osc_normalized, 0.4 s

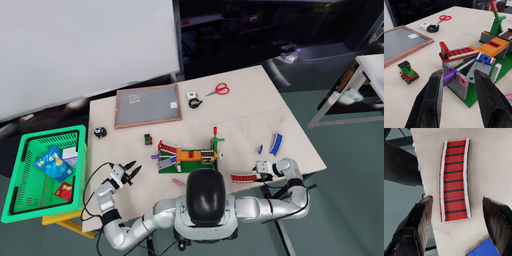R 197 -245 59, 3 62 -78, 100 -1 4, 51. L 210 291 175, 74 -65 -17, -66 -75 0, 29. Camera -153 31 1095, 51 2 -86, -1 -100 -2

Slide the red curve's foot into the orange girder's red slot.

[-0.001, -0.003, 0.003, 0.000, 0.000, 0.000, -0.26, 0.000, 0.000, 0.000, 0.000, 0.000, 0.000, 0.28]
